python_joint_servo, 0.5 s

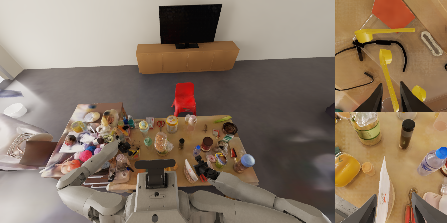R joints -46 -111 88 152 -77 -12 -20, 299 -273 304, 63 33 -71, 46 -89 0, 45. L joints 45 64 -73 -94 -26 -14 54, 540 347 85, 15 -17 -97, -69 68 -23, 23. Camera -50 -58 1395, 64 -1 -77, -3 -100 -2
right.servo_j([-0.810, -1.931, 1.533, 2.649, -1.336, -0.205, -0.350])
right.gripper.move(0.045)
left.servo_j([0.791, 1.125, -1.266, -1.635, -0.457, -0.251, 0.941])
left.gripper.move(0.023)

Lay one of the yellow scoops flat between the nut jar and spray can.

right.servo_j([-0.808, -1.927, 1.534, 2.650, -1.334, -0.208, -0.353])
right.gripper.move(0.046)
left.servo_j([0.791, 1.125, -1.266, -1.635, -0.457, -0.250, 0.939])
left.gripper.move(0.000)
